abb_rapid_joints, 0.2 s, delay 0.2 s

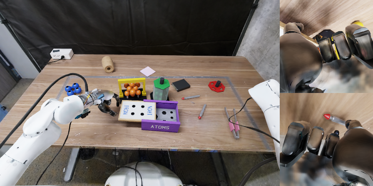R joints -39 -27 3 -74 -25 -51 -3, 587 -624 30, 50 -2 -87, 4 100 0, 25, tips -21 -142 240, -20 -178 240, -3 -138 146, 20 -138 142, 36 -148 131. L joints 72 36 8 -122 47 2 -32, 452 145 65, 0 -34 -94, 100 -2 0, 37, tips -32 143 230, -32 189 230, -6 148 137, 11 154 131, 27 162 117. Camera 30 23 631, 68 1 -73, 1 -100 -1
T_ROB_R: MoveAbsJ [-39.1,-27.0,2.9,-74.1,-24.7,-51.4,-3.4], vmax, fine, tool0;
T_ROB_R: g_MoveTo 25.0;
T_ROB_R: Set_thumb [-21.3,-142.4,239.9];
T_ROB_R: Set_index [-19.7,-178.4,240.4];
T_ROB_R: Set_middle [-3.1,-138.5,145.9];
T_ROB_R: Set_ring [20.1,-137.6,141.8];
T_ROB_R: Set_little [36.1,-147.8,130.5];
T_ROB_L: MoveAbsJ [71.9,35.9,7.8,-121.8,46.8,2.1,-32.4], vmax, fine, tool0;
T_ROB_L: g_MoveTo 37.5;
T_ROB_L: Set_thumb [-31.6,143.3,230.3];
T_ROB_L: Set_index [-31.6,188.7,230.4];
T_ROB_L: Set_middle [-6.1,148.2,136.8];
T_ROB_L: Set_ring [10.7,154.3,130.6];
T_ROB_L: Set_little [27.2,162.1,117.4];

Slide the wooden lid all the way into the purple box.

T_ROB_R: g_MoveTo 27.8;
T_ROB_R: Set_thumb [-21.0,-143.0,239.8];
T_ROB_R: Set_index [-19.5,-177.7,240.2];
T_ROB_R: Set_middle [-3.0,-138.4,145.9];
T_ROB_L: MoveAbsJ [69.5,32.5,14.0,-123.4,51.3,6.1,-33.7], vmax, fine, tool0;
T_ROB_L: g_MoveTo 40.5;
T_ROB_L: Set_thumb [-31.6,143.4,230.3];
T_ROB_L: Set_index [-31.5,188.4,230.3];
T_ROB_L: Set_middle [-6.0,148.2,136.8];
T_ROB_L: Set_ring [10.7,154.4,130.5];
